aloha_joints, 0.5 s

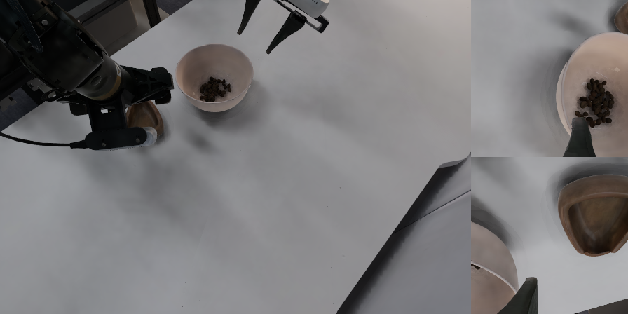R joints 8 107 -61 20 63 37, 257 -196 105, -31 32 -90, -66 -75 -4, 98. L joints -22 123 -92 -43 64 65, 357 13 155, -15 -60 -79, -89 -27 37, 49. Camera 611 -330 545, -30 34 -89, 75 66 0
[-0.389, 2.151, -1.602, -0.746, 1.114, 1.129, 0.49, 0.147, 1.874, -1.064, 0.355, 1.107, 0.651, 0.99]

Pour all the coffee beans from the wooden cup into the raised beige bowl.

done
